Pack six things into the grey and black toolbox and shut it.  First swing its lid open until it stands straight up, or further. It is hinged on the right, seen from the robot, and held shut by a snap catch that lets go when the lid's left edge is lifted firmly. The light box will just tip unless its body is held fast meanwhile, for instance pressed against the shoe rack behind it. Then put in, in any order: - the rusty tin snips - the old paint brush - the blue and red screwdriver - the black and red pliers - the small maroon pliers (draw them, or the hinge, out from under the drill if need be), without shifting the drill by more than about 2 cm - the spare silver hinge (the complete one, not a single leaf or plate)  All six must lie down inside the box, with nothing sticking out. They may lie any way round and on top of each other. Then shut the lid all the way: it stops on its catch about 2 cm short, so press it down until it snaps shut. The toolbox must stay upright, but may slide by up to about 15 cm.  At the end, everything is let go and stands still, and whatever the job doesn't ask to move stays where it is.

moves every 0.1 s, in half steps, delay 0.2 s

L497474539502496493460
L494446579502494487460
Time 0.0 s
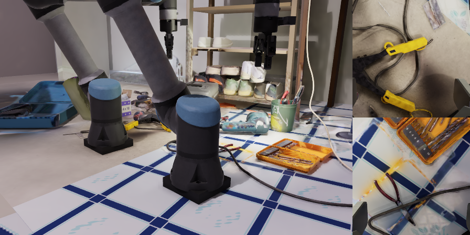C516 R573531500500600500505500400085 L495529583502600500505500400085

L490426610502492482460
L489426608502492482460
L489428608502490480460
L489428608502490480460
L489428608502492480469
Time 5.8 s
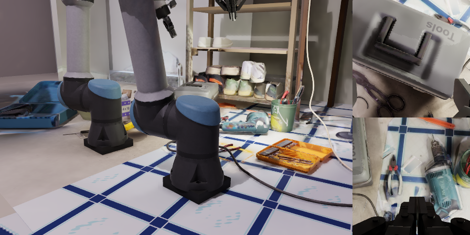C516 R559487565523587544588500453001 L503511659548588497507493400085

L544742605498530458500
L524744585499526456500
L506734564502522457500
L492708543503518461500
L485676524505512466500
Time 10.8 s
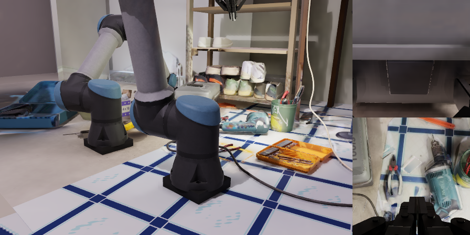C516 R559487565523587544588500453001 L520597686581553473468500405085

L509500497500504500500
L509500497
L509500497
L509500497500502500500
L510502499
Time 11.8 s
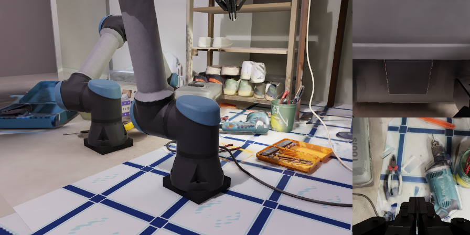C516 R559487565523587544588500453001 L522597686580553471466500406085

L509498497
L509498497
L509500497500502500500
L509500497
L510500499500504500500
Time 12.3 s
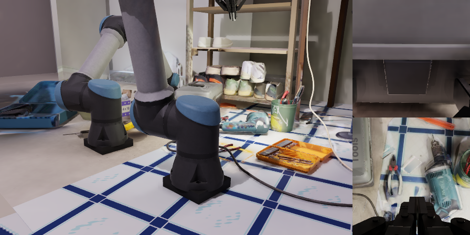C516 R559487565523587544588500453001 L523597685579553470464500407085

L510500499
L510500499
L509500497500502500500
L508500497
L509500497500504500500
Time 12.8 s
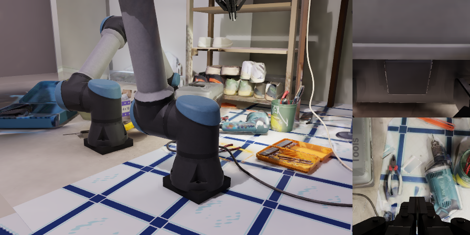C516 R559487565523587544588500453001 L525597685579553468463500407085

L509500497
L509500497
L509500497500504500500
L509500497
L509500497
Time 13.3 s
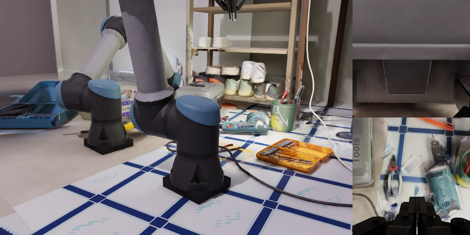C516 R559487565523587544588500453001 L526597685578553467461500408085

L509500497
L509500497500502500500
L509500497
L509500497500504500500
L509500497
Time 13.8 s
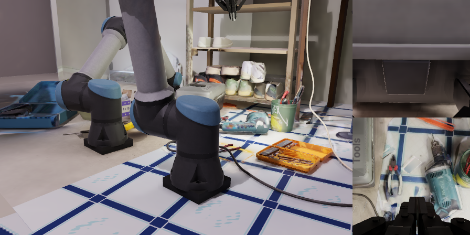C516 R559487565523587544588500453001 L527597685578553466460500408085

L509500497
L509500497500504500500
L509500497
L509500497
L508500497
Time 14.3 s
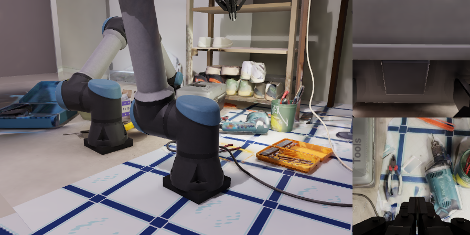C516 R559487565523587544588500453001 L528597685577553464458500409085

L509500497500502500500
L509502497
L509502497500504500500
L509500497
L509500497
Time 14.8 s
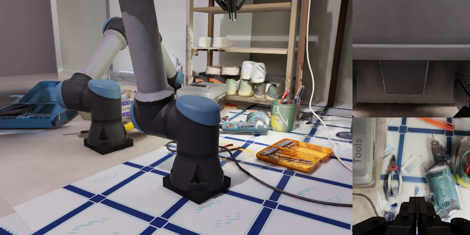C516 R559487565523587544588500453001 L529597684577553464457500410085

L509500497500502500500
L509500497
L509500497500504500500
L509500497
L508500497
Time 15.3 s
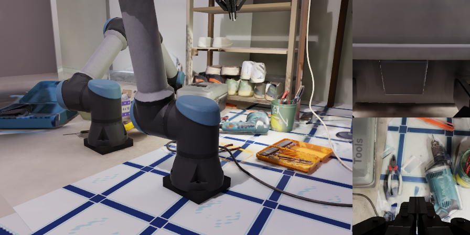C516 R559487565523587544588500453001 L531597684576553462456500410085

L509500497500504500500
L509500497
L509500497
L507500495
L509500495500502500500
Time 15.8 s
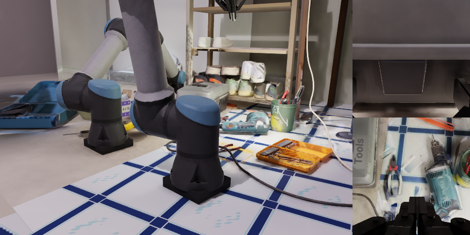C516 R559487565523587544588500453001 L532597684575553461454500411085

L509502497
L509502497500504500500
L509500497
L509500495
L509500495500504500500
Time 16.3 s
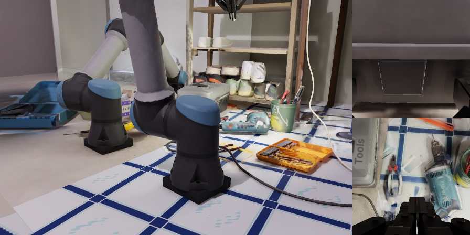C516 R559487565523587544588500453001 L533597684575553460453500412085

L509500495
L509500497
L509500497
L508502497500502500500
L507502495
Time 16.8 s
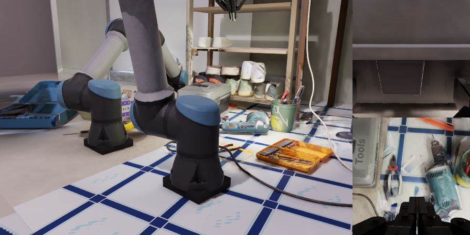C516 R559487565523587544588500453001 L534597683574553459451500413085

L509502495500504500500
L509500495
L509500495
L509500495500502500500
L509500495
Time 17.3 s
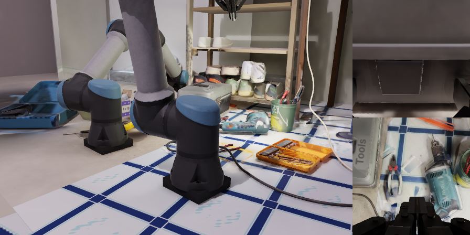C516 R559487565523587544588500453001 L535597683574553457450500414085

L509500495500504500500
L509500497
L509500497
L509502497501504502500
L509502495
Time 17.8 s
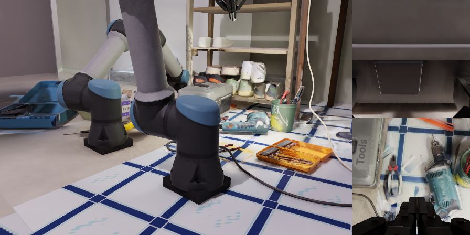C516 R559487565523587544588500453001 L537597683573553456448500414085

L509502495
L507500495
L507500495500502500500
L509500495
L509500495500504500500
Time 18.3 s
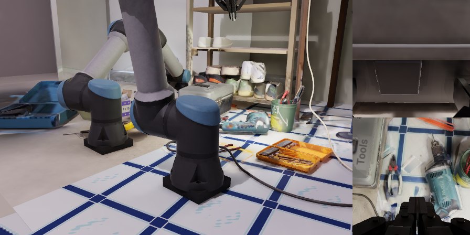C516 R559487565523587544588500453001 L538597682572553455447500415085

L509500495
L509500497
L509500497500504500500
L509502495
L509502495
